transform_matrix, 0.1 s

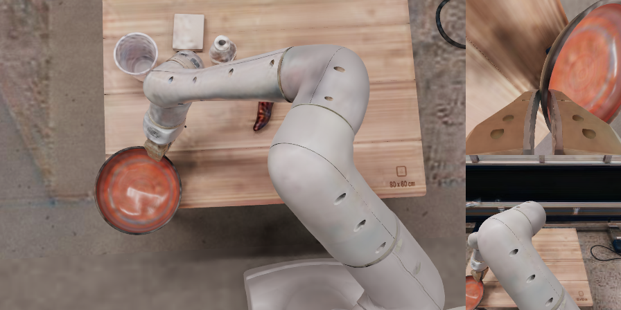R 449 350 65, -39 29 -88, -69 54 48, 8. Camera 258 187 1245, 14 -1 -99, -10 -99 0
matrix: -0.611 -0.690 -0.387 0.449 -0.792 0.540 0.286 0.350 0.012 0.481 -0.876 0.065; gripper: 0.008

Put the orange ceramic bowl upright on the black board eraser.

matrix: -0.612 -0.693 -0.382 0.451 -0.791 0.539 0.289 0.353 0.006 0.479 -0.878 0.061; gripper: 0.000
